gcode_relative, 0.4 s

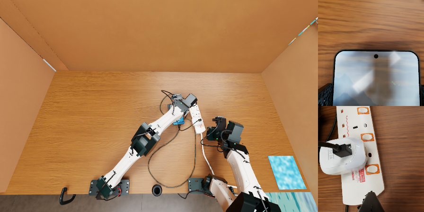R 290 -291 87, 62 16 -76, 0 -98 -21, 0. L 456 -119 18, 49 5 -87, 11 -99 0, 76. Camera 63 12 851, 44 -2 -90, -1 -100 2

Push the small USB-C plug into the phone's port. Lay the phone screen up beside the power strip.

T1 G91 G1 X8.8 Y2.3 Z-12.1 A0.3 B-0.1 C0.1 S0.3
T2 G91 G1 X0.0 Y-0.5 Z-0.2 A0.0 B0.1 C-0.1 S61.9
